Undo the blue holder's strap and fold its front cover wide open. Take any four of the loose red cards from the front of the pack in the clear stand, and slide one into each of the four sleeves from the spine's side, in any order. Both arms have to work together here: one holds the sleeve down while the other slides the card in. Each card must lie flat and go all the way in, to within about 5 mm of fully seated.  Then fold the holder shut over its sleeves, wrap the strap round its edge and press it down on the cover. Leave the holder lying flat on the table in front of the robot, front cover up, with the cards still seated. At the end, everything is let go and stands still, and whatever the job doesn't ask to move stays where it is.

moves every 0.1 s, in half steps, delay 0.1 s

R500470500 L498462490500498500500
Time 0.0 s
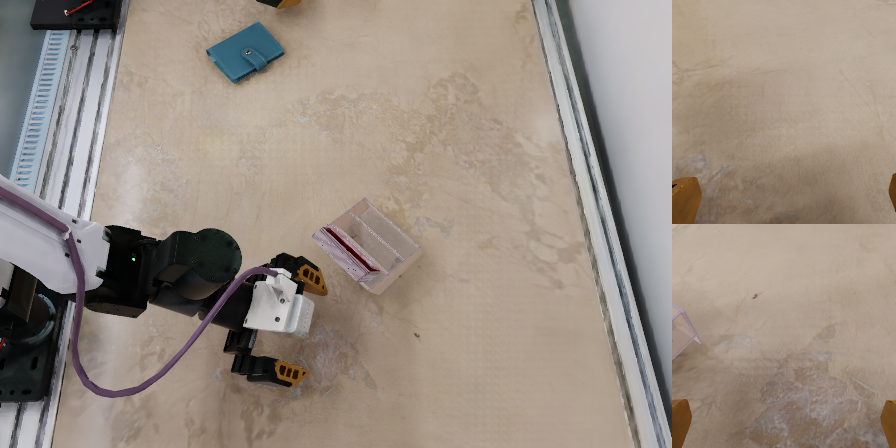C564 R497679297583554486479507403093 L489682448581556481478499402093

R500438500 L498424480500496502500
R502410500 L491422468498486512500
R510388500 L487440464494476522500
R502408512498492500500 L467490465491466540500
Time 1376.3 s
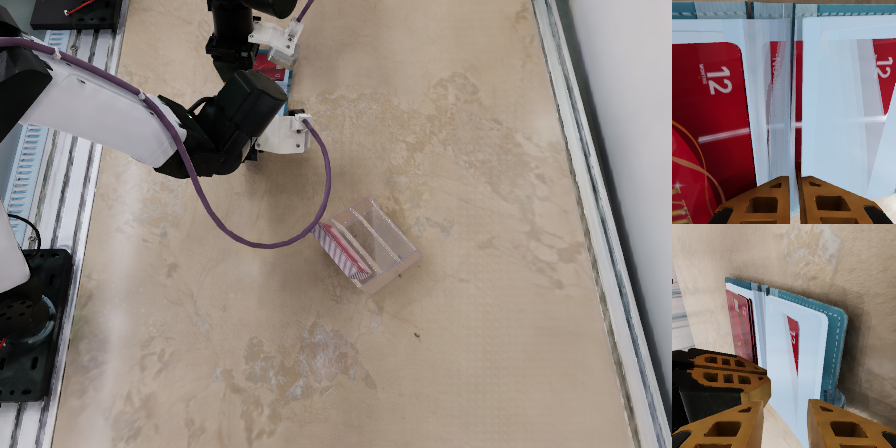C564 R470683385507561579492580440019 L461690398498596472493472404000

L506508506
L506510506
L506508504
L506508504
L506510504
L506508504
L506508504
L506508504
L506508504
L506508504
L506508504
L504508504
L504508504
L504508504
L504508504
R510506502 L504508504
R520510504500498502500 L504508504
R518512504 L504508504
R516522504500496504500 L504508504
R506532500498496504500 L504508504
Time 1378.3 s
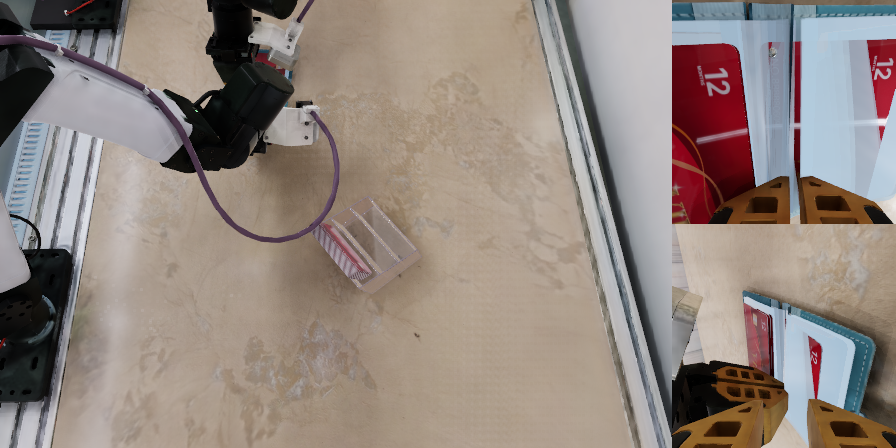C564 R474680387509559580494581442019 L461690398498596472493472404000

R504530502 L504508504
R502530502 L504508504
R502530504 L504508504
R500532502500498502500 L504508504
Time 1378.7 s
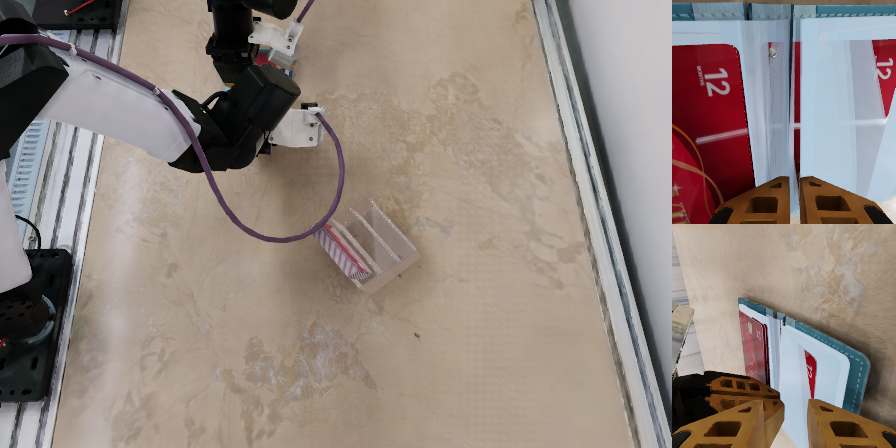C564 R475682387509559580493581441019 L461690398498596472493472404000

R496530498 L504506504
R496526498 L504506504
R490528494496498506500 L504508504
R484532490494498508500 L504508504
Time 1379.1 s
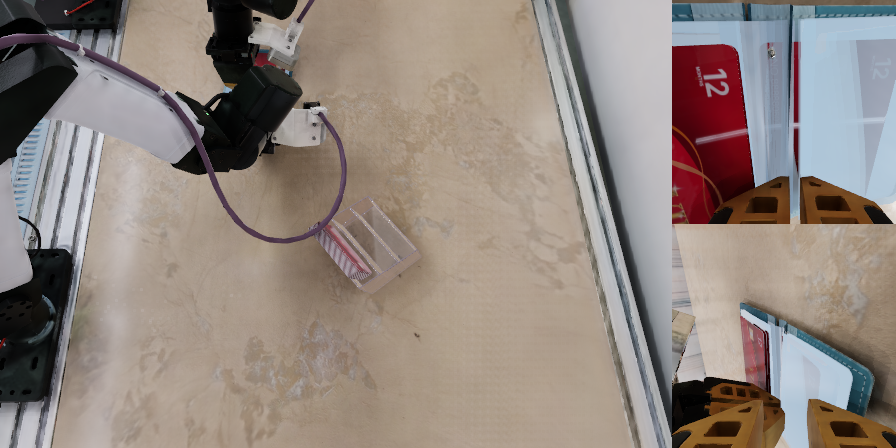C564 R476682388510558581494582442019 L461690398498596472493472404000

R484532490494498508500 L504506504
R484532490494498508500 L504506506
R484532490494498508500 L504506504
R484532490494498508500 L504506504
R484532490494498508500 L504506504
R484532490494498508500 L504506504
R486528490494498508500 L504506504
R486522490496498506500 L504506506
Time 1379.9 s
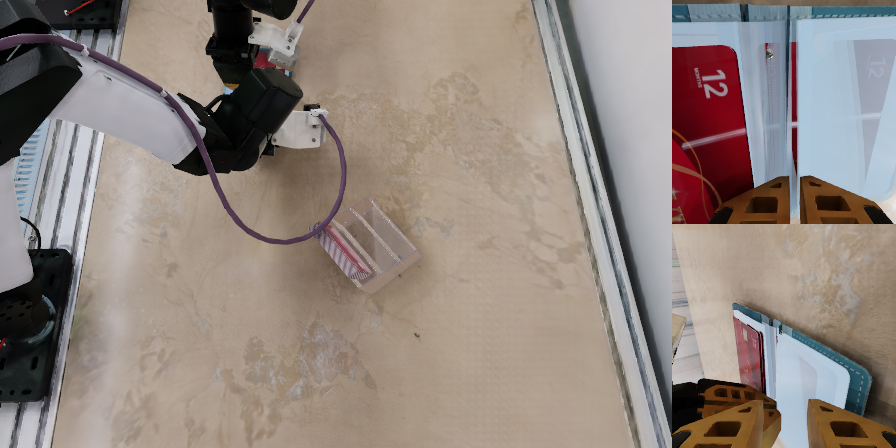C564 R476684388509559580493581442019 L461690398498596471492471404000

R488516492 L504508508
R488514492 L504506508
R490514492 L502508508
R488514492 L502506506
R490514492 L502506506
R490514492 L502508508
R490514492 L504506508
R490514492 L504506508
R490514492 L504506508
R490514492 L502506508
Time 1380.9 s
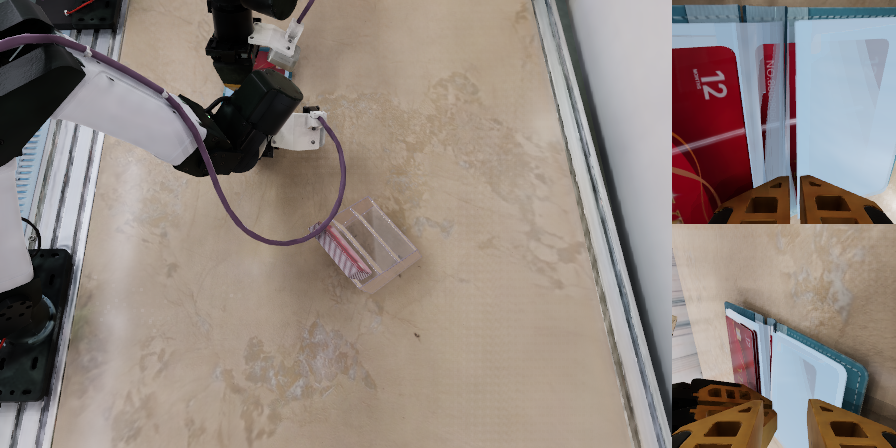C564 R475684388509559580493581441019 L461690398498596471492471405000

R492512494 L502508508
R492510496 L502508508
R494510496 L502506508
R494508496 L502506508
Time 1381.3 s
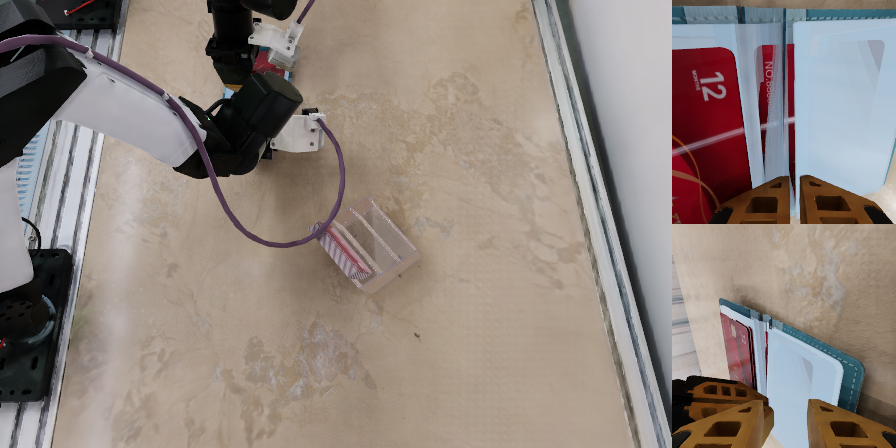C564 R475685387508559580493581441019 L461690398498596471492471405000

R496508496 L502506508
R496508496 L502508508
R496508496 L500508508
R496508496 L498506512
R496508496 L496506516
R496508496 L494506518504500502500
R496508498 L492506520
R496508496 L492506522
R496508498 L492504522
R496508498 L494504522
R496508496 L494504522
R496508498 L498506520
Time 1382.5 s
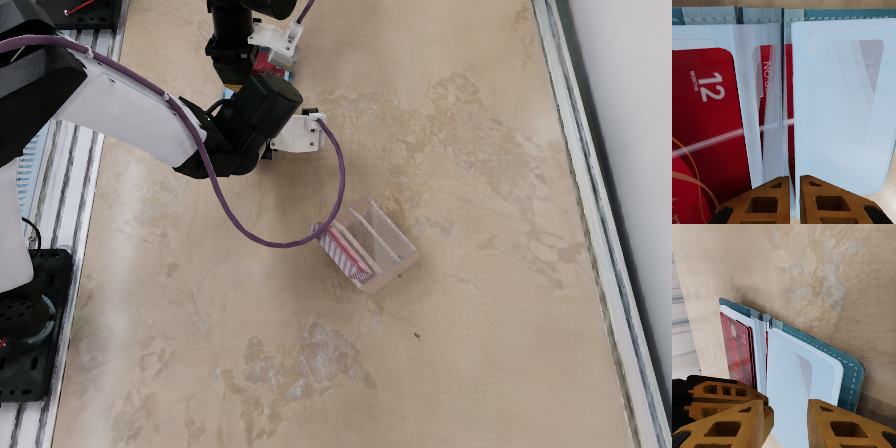C564 R475685387508559580493581441019 L461690398499596471491471405000

R496508498 L504506518504498500500
R496508498 L504506518
R496508496 L502506518
R496508496 L502506518
R496508498 L502506518
R496508498 L502506518
R496508498 L502506518
R496508496 L502506518
R496508498 L502506518
R496508498 L502506518
R496508498 L500506516506496502500
R496508496 L500506512508496504500
R496508496 L502506510508496502500
R496508498 L504504506508496502500
R496508498 L510504506508498502500
R496508498 L518504506506498502500
R496508498 L522502506
R496506498 L526502504
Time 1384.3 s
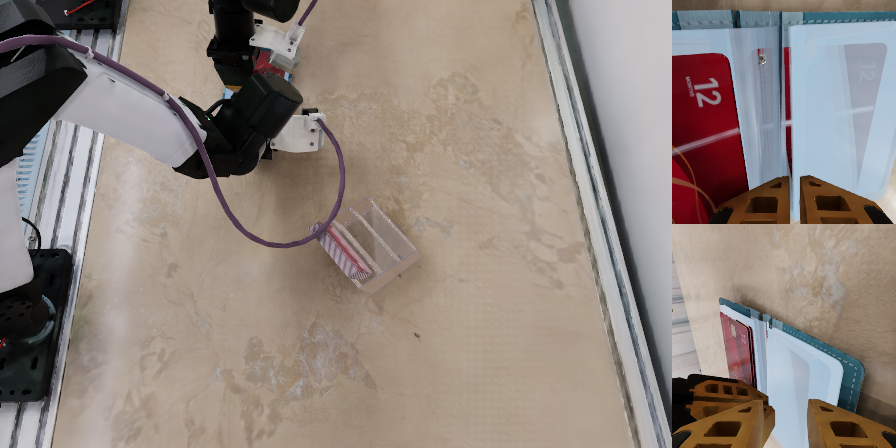C564 R475685387508559580493581441019 L462691397497596472492472404000

R496506496 L530502505
R496508496 L536502503
R496508496 L536502503
R496508498 L542500501498500494500
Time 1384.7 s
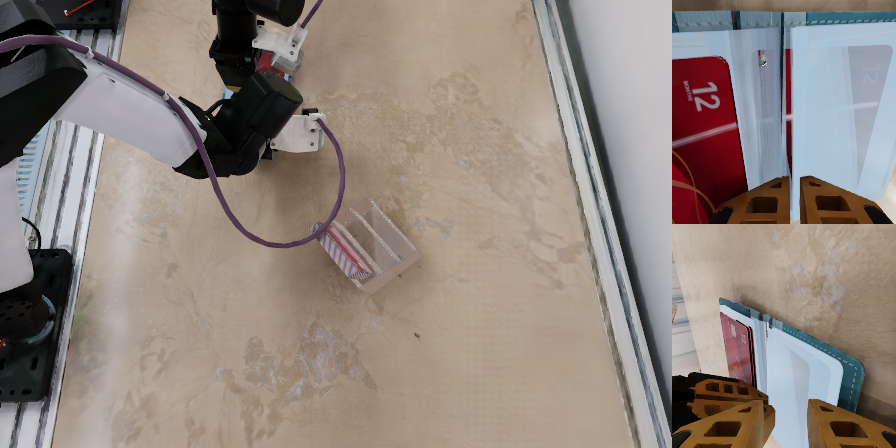C564 R475685387508559580493581441019 L462691397494596474493474404000

R496508498 L548500501496500492500
R496508496 L548500501496498490500
R496508496 L546500501498498488500
R496508496 L544500501498498486500
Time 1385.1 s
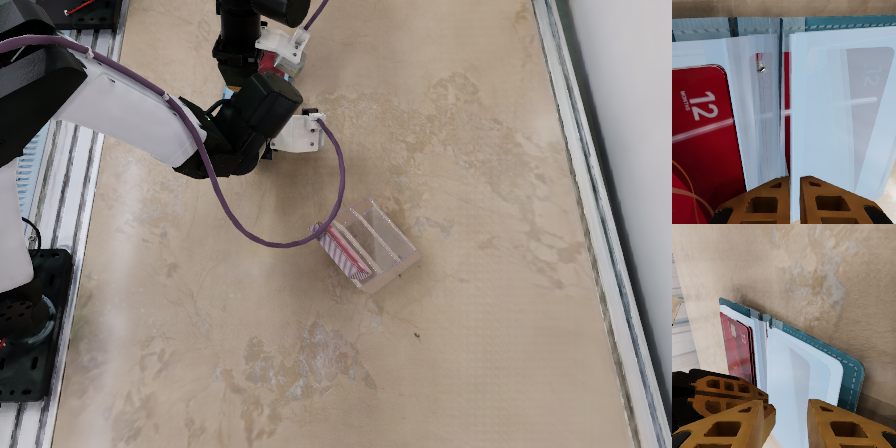C564 R475685387508559580493581441019 L462691397491596473493473404000

R496508496 L546500501498498486500
R496508498 L548500501498496484500
R496506498 L548500501498496484500
R496506498 L548500501498496484500
R496508496 L548500501498496484500
R496508496 L548500501498496484500
R496506496 L548500501498496484500
R496506498 L548500501498496484500
R496508498 L548500501498496484500
R496508498 L548500501498496484500
R496508496 L552498501498496482500
R496506496 L554496501498496482500
R496508496 L556494501498496482500
R496508498 L560492499496494482500
R496506498 L562492499496494480500
R496508496 L562490499496494480500
R496508496 L558490499496496480500
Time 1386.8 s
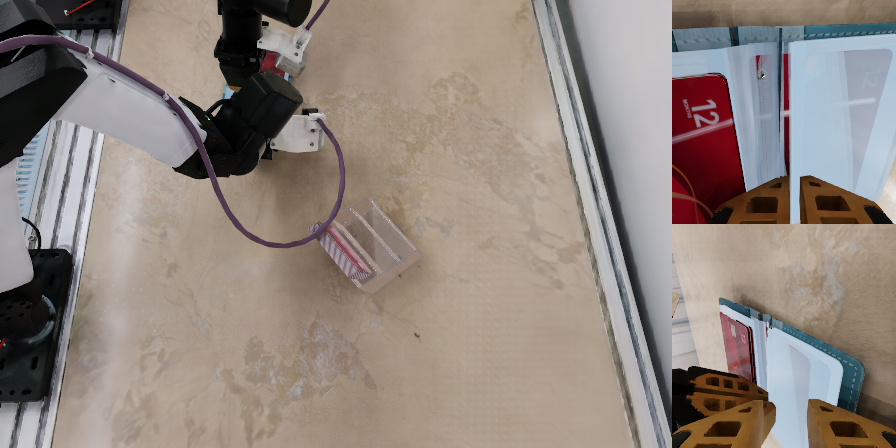C564 R475685387508559580493581441019 L463691397491596473493472404000

R496506498 L558490499498496482500
R496506498 L556490501498496482500
R496506496 L554490501498496482500
R496506496 L550490501498496482500
